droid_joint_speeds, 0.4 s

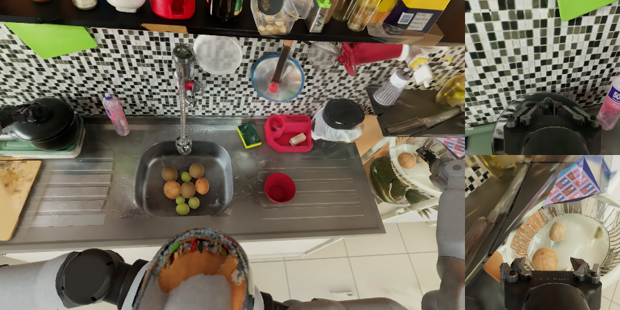R joints 33 20 -66 60 131 -37 36, 655 -702 307, 65 -27 -71, -62 -73 -29, 82. L joints 152 -25 -121 -87 -73 37 26, 443 715 334, 84 7 -53, 9 -100 1, 17. Camera -2 -3 1113, 50 2 -87, 23 -97 11

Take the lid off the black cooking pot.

[0.00, 0.00, 0.00, 0.00, 0.00, 0.00, 0.00, 0.19, 0.18, -0.50, -0.16, -0.47, 0.03, -0.07, 0.29, 1.00]
